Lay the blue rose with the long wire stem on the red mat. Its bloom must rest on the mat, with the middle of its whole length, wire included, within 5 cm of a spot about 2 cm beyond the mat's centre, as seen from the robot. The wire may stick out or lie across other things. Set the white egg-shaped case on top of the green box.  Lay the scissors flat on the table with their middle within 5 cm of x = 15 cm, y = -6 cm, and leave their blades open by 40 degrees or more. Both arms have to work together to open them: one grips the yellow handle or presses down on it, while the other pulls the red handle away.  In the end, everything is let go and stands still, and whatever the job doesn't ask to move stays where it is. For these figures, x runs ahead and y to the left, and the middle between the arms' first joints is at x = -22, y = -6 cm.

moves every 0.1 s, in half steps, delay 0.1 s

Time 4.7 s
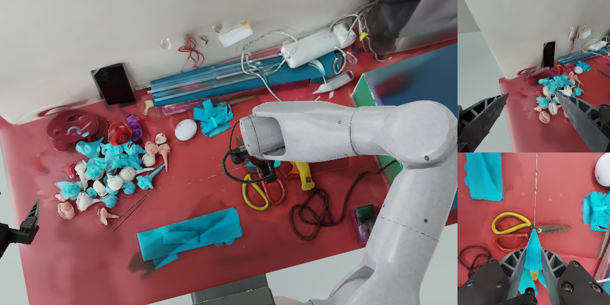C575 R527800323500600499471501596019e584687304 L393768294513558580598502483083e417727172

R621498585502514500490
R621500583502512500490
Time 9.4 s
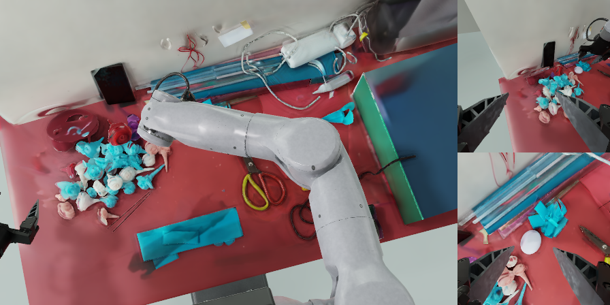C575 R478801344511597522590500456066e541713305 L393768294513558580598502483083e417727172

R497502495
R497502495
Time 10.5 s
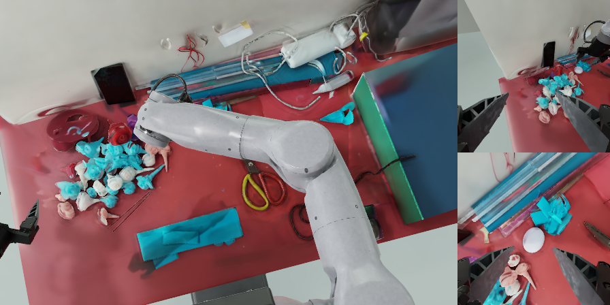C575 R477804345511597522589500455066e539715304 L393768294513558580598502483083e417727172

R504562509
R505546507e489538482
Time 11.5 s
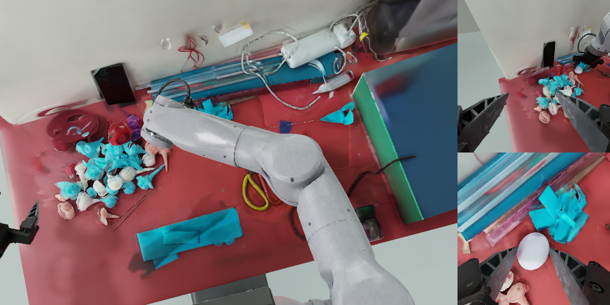C575 R477815347510597522589500455050e536723300 L393768294513558580598502483083e417727172

hold
hold
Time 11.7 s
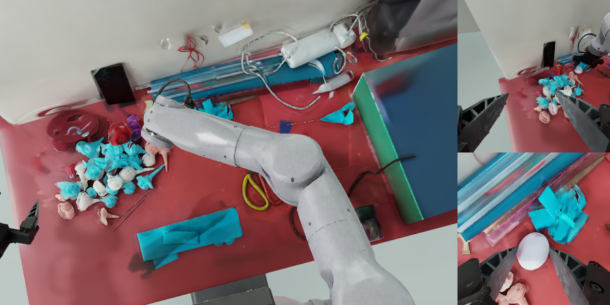C575 R478815347510597522589500455050e536723301 L393768294513558580598502483083e417727172

hold
R499474496
R496446489
R525420494500492500490
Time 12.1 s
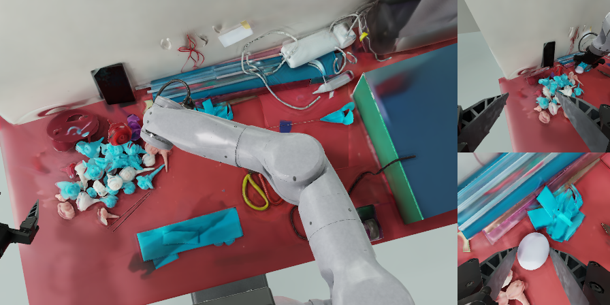C575 R478813345511597522589500455050e538722301 L393768294513558580598502483083e417727172

R557410500500482500490
R599416512502478500490
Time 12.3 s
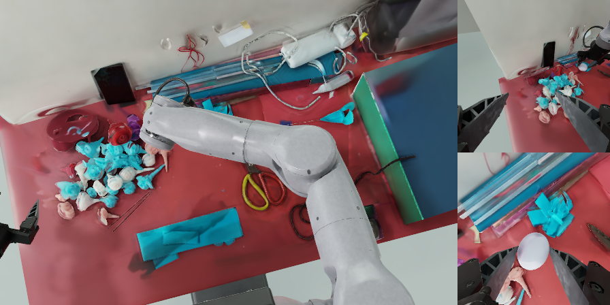C575 R480805344510597522591499460050e544718304 L393768294513558580598502483083e417727172

R617422515502474502490
R631428518502474500490
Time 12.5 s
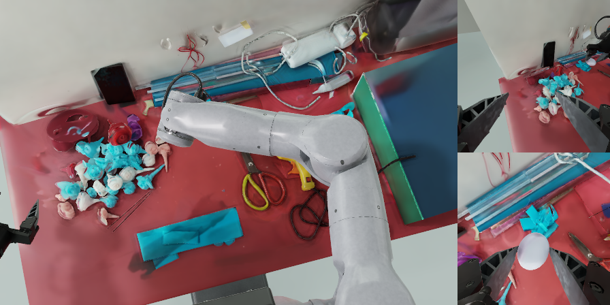C575 R489797344508597522595500469050e556712307 L393768294513558580598502483083e417727172

R631428518502474500490
R631428518502474500490
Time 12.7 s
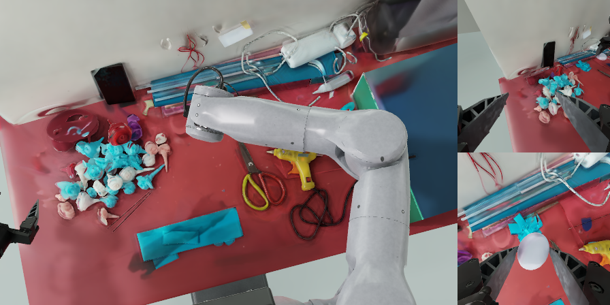C575 R501791345505597523598500479050e571707307 L393768294513558580598502483083e417727172

R631430518502474500490
R633436518502474500490
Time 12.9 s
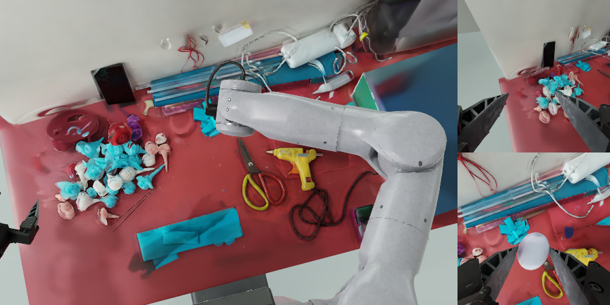C575 R513784346503597524599500490050e584703304 L393768294513558580598502483083e417727172

R635440519502474500490e616450434
R639446517502474500490e607458424
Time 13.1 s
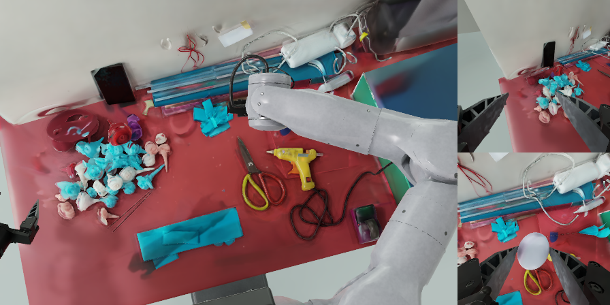C575 R526778347500597524600500501050e595698299 L393768294513558580598502483083e417727172

R639448519502474500490
R641460520502476502490
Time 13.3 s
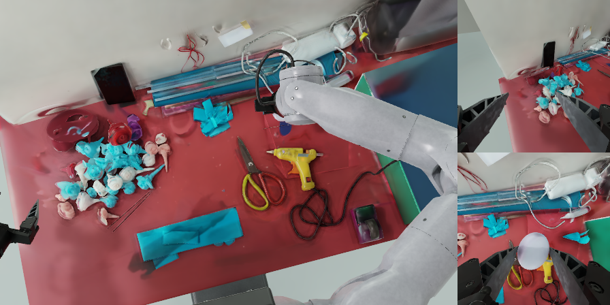C575 R539773349497597524599500513050e605695292 L393768294513558580598502483083e417727172

R642468522502476502490
R644476522500478500490
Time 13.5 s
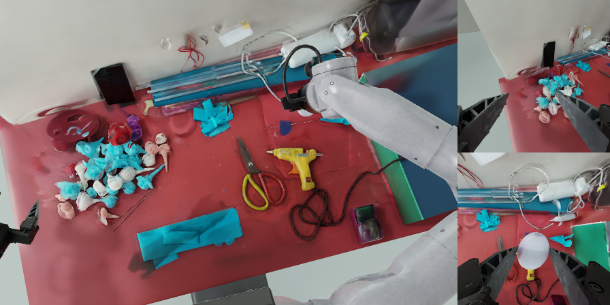C575 R552770350494597523597500524050e613694284 L393768294513558580598502483083e417727172

R642480522500478500490
R643490520500478502490
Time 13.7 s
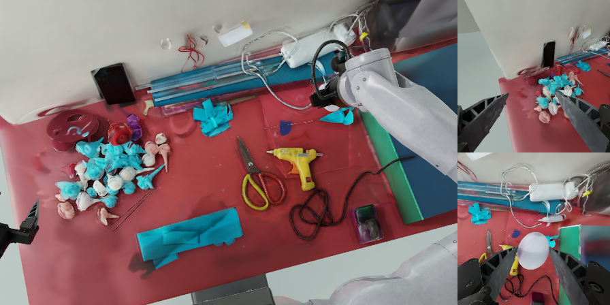C575 R564769352492597522595500533050e618693277 L393768294513558580598502483083e417727172

R660484525502468500490e513422460
R691476533502464498490e513442462
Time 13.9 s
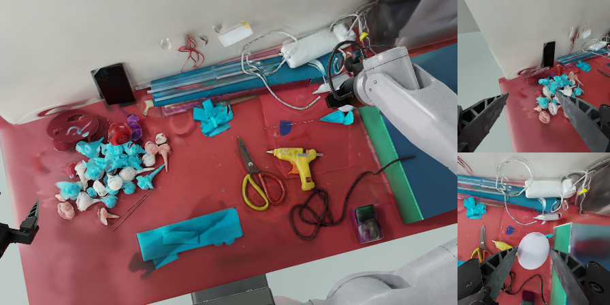C575 R572770354490597522592501538050e619689275 L393768294513558580598502483083e417727172

R711480526500460498490e507452475
R716498517496460497490e495460493
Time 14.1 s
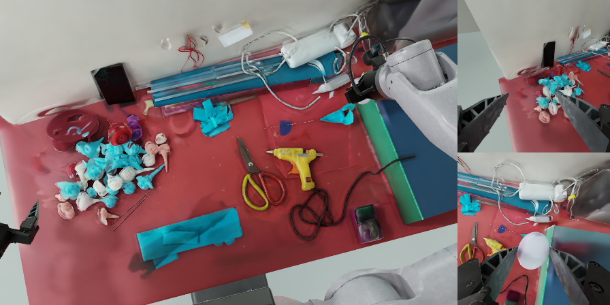C575 R582768358487596524589500545050e620685273 L393768294513558580598502483083e417727172

R716512509493460495490e485468516
R677534498491470492490e481486527
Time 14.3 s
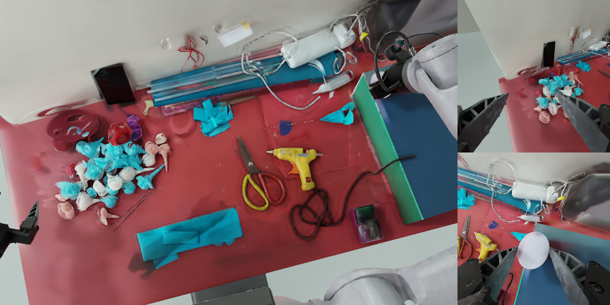C575 R594769361484596524584501554050e619682273 L393768294513558580598502483083e417727172

R623552492492484490490e480502533
R552548493495498493490
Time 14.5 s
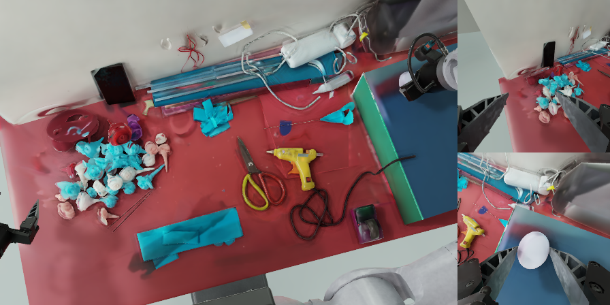C575 R610772361484596521579500562050e618681275 L393768294513558580598502483083e417727172

R506534499
R498514502500500500517
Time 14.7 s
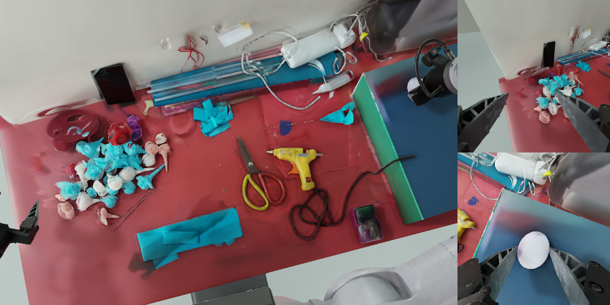C575 R614777360485597519578500562050e617682277 L393768294513558580598502483083e417727172

R498504502500500500517
R498498502500500502512
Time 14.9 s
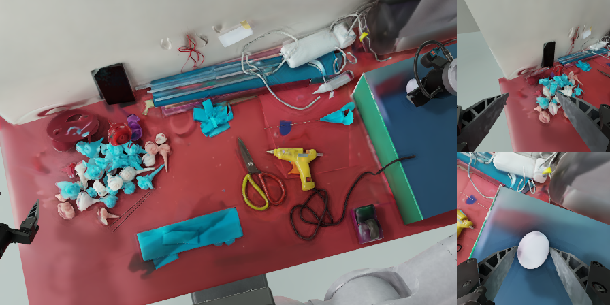C575 R614778360486597519579499562059e616683278 L393768294513558580598502483083e417727172

R498500502
R497498504
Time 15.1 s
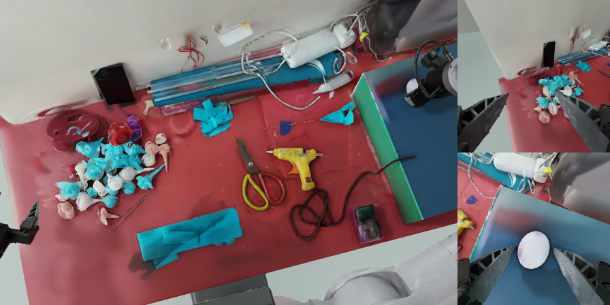C575 R615778360485597519579500562065e616683278 L393768294513558580598502483083e417727172

R495498503
R498498502
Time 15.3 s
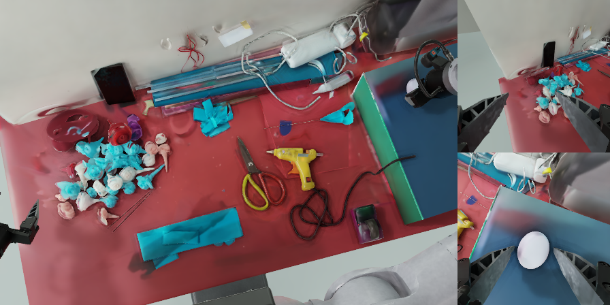C575 R614778360485597519579500562065e616683278 L393768294513558580598502483083e417727172

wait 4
R496474499 L528506501498508502495
R492448499 L555512502497516504495
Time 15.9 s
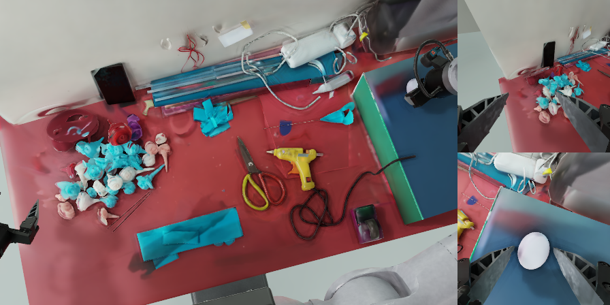C575 R614777360485597518578500562065e616682278 L394768294513559580598502482082e417727172

R459440490504488503495 L593522505495528505486
R429446479505478507495 L613528504493534505489
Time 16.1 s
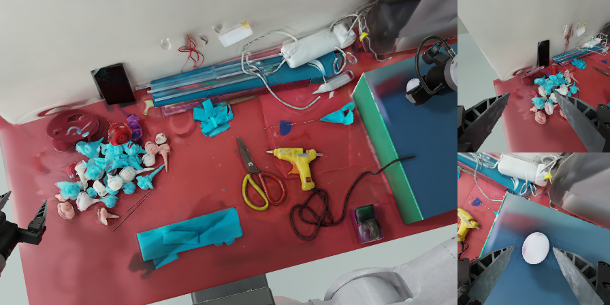C575 R612772359485597518577500563065e617681276 L400770294518560578597503476076e416726172

R395468464504468513488 L631530506493538507482
R382488458506462513491 L635532504493540507487
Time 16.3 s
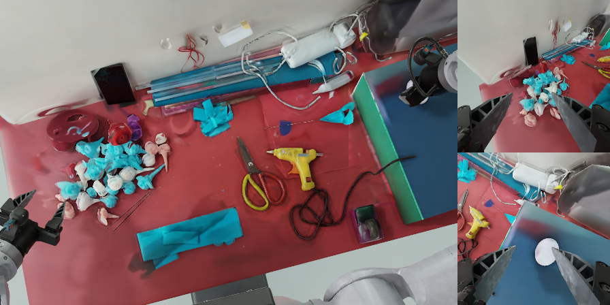C575 R604768357481597518571501570059e619680272 L412772295526562574593505464066e414724173

R374506453504458513486 L640534503491540506481
R374512453504458513491 L637532505493540507487
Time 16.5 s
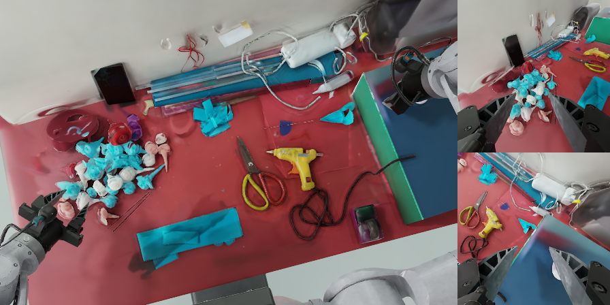C575 R592767352474595516560503580051e621681270 L425776295534565568587506451054e411723175

R378524455504458511486 L639532505493542507481
R380534454502458511490 L638534503492542509487
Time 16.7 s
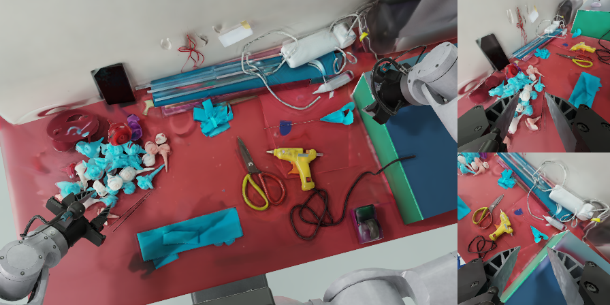C575 R579768348468594514548504588043e620681270 L439780296541567561580506440042e406721181

R385548452500456510486 L634536502492542509485
R387558453502456511490e468502551 L632534502492542509491
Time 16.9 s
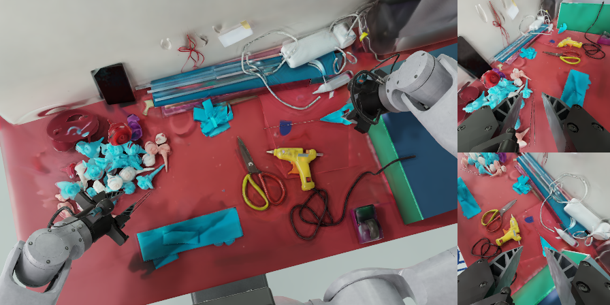C575 R567771344462592510534504594034e619680273 L453784296547571553570506429031e401720189

R391568454501456508486e460508562 L631534506494542509495
R391574452501458508491 L638532511497542506500
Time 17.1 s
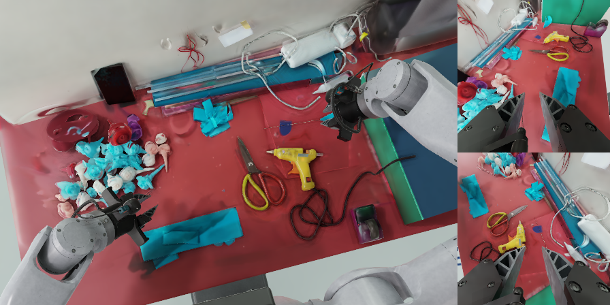C575 R555776341456590506519503598025e615680278 L465788295551575543559506419025e400725199

R393576452501458508487 L639534509495540503500
R393574450499458508491 L637536507495538503500
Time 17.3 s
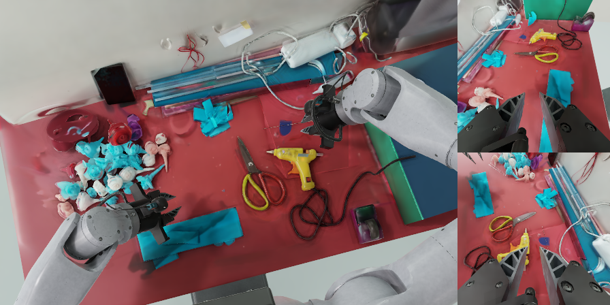C575 R544783337453588500504502600017e610681285 L478793295555577533546505411025e404734207

R408566459499462506492 L635540504495538505500
R417558464501466506500 L634542500493540505500
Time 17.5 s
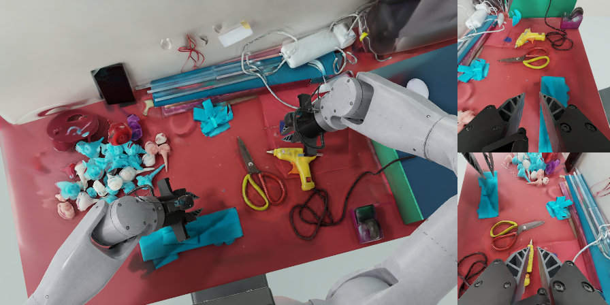C575 R534789333450586494490501599009e604683292 L491797295557579524534504406025e410742217

R440544475501476504493 L620538502493536505500
R457534480500482502500 L603534503495532505500
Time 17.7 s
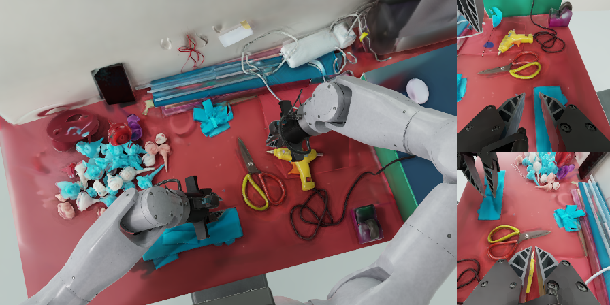C575 R526794330449585489479500598002e598685297 L504802295558580514520502402025e416747227

R479518490500490502500 L575526502497524504500
R493508495 L557518500498516502500
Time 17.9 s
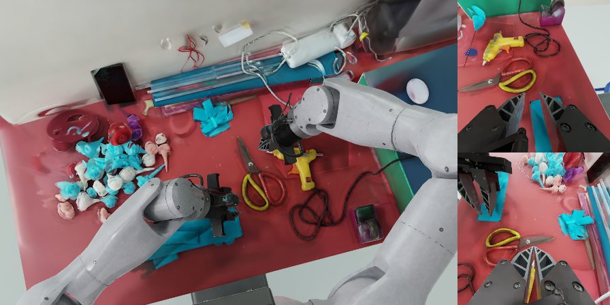C575 R522796329449585486474500597000e595687299 L513805295558581506510501401025e422750235

R502504500 L526510501500508502500
L510502502
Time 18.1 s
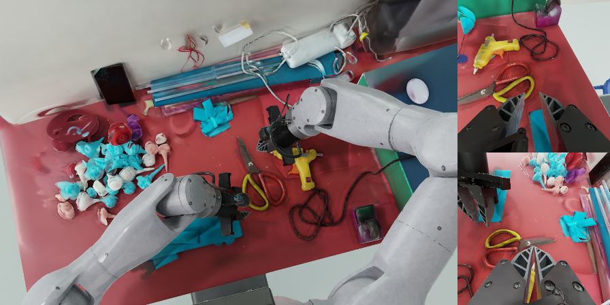C575 R522797328448585486473500596000e594687299 L518806295557582503506500400025e425751239

hold
hold
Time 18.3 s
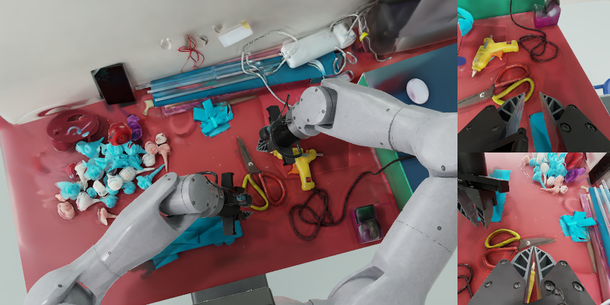C575 R522797328448585486474500596000e594687299 L518807295557582503505500400025e426751240

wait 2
L518518501
L534536502
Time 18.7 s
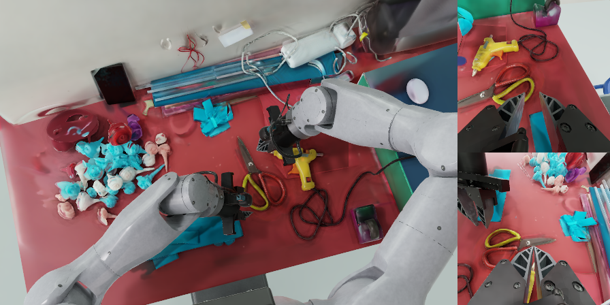C575 R522797328449585486473500596000e594687299 L519807295557582503505501400024e426751240

L537544499
L529544495
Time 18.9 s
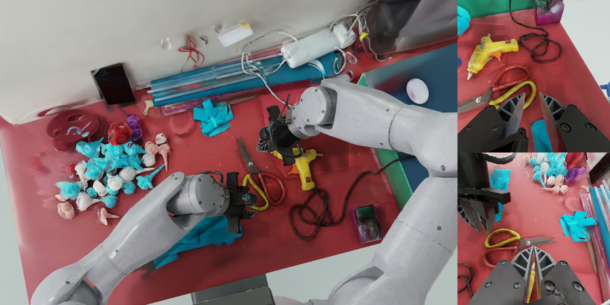C575 R522797328449585486473500596000e594687300 L522811296557582504505501400024e429753241

L519532497
L511522496
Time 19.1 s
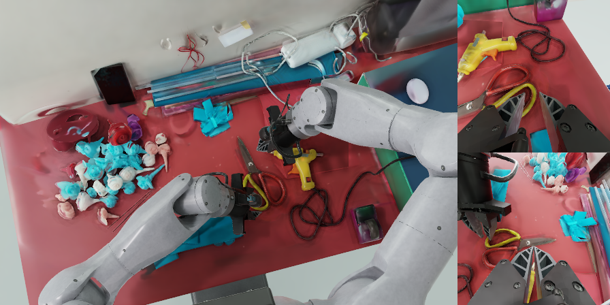C575 R522797328449585486473500596000e594687300 L524815296557582503505501400024e432754241

L504510499498500500476
L503504496498500500476
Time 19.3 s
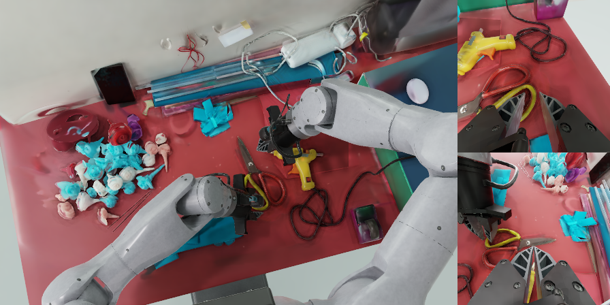C575 R522797328449585486473500596000e594687300 L525816296557582503505501400018e433754241

L502502498500500500488
L500502498500500500491
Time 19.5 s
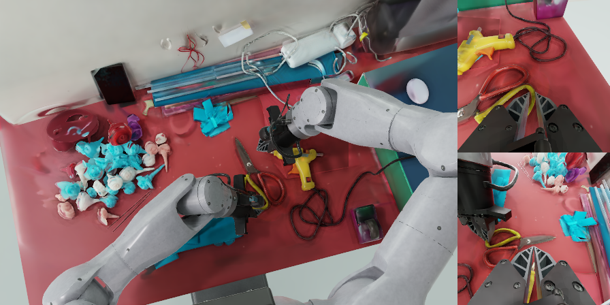C575 R522797328449585486473500596000e594687300 L525816295557582503504500400010e433754241

L500500498500500500491
L500500498500500500491
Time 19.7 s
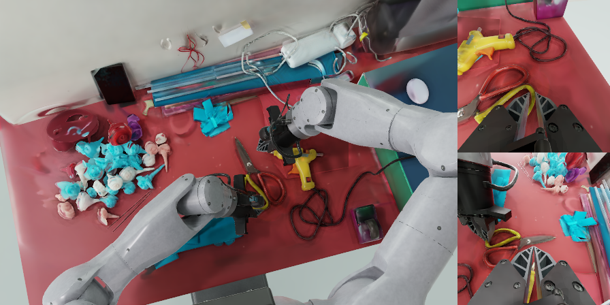C575 R522797328449585486473500596000e594687300 L526816295557582503504500400010e433755241

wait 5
L491480502500486500491
L484458507500472500491
L469460513500458498491
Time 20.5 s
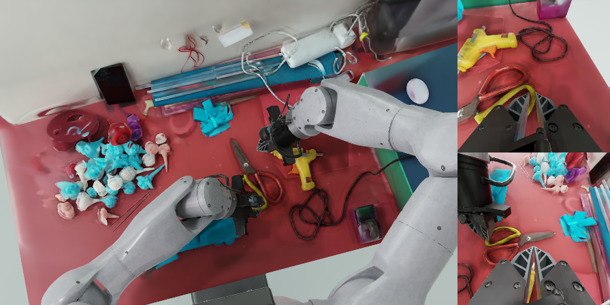C575 R522797328449585486473500596000e594687300 L524814296556583506511500401010e432755239

L454476518500450498491
L444498516498446498491
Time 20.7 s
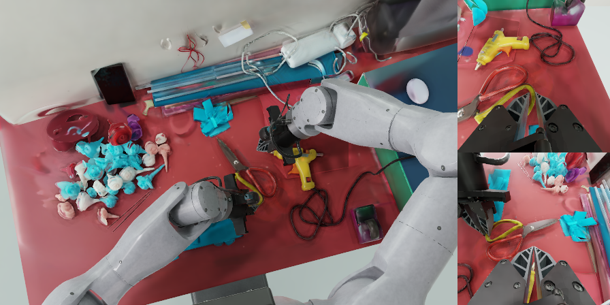C575 R522797328449585486473500596000e594687300 L520811298554582516527501404010e431756233

L446504517500446498491
L458520509498466498491
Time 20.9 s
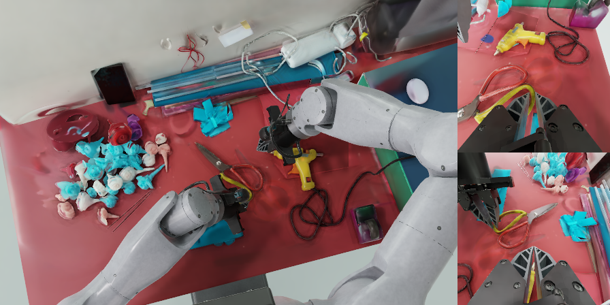C575 R522797328449585486473500596000e594687300 L514811300550582527546501411010e431758225

L475530504498488498491
L482528507
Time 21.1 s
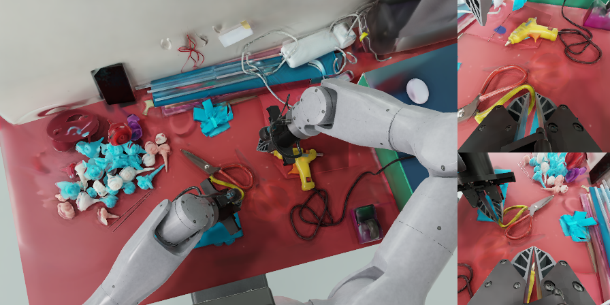C575 R522797328449585486473500596000e594687300 L511813300548582531554500416010e432759220

L489520504
L497508504
